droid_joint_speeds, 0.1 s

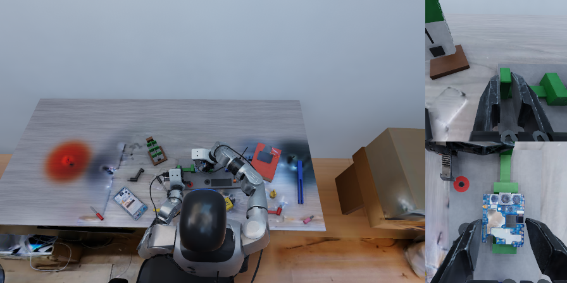R joints -79 -16 57 36 15 36 65, 332 44 71, -4 49 -87, 100 6 -1, 49. L joints -1 30 -20 -21 -30 17 32, 329 154 50, 96 5 -27, 5 -100 0, 11. Camera -99 -28 1049, 50 3 -87, 2 -100 -2

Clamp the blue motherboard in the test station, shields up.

[0.00, 0.02, 0.00, 0.05, -0.01, -0.03, 0.00, 0.92, 0.00, 0.00, 0.00, 0.00, 0.00, 0.00, 0.00, 1.00]
